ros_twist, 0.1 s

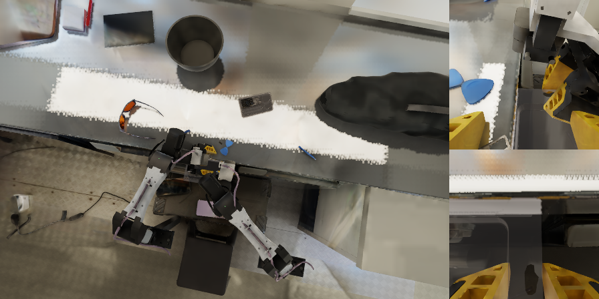R 341 21 198, 56 1 -83, 3 -100 1, 25. L 374 85 252, 5 -93 -36, -100 -6 3, 70. Camera 276 11 1315, 15 3 -99, 20 -98 0

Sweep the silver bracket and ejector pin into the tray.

right_twist: {linear: {x: 0.000, y: 0.000, z: 0.000}, angular: {x: 0.00, y: 0.00, z: 0.00}}
right_gripper: {position: 0.023}
left_twist: {linear: {x: -0.039, y: -0.002, z: 0.008}, angular: {x: 0.00, y: -0.01, z: -0.03}}
left_gripper: {position: 0.062}
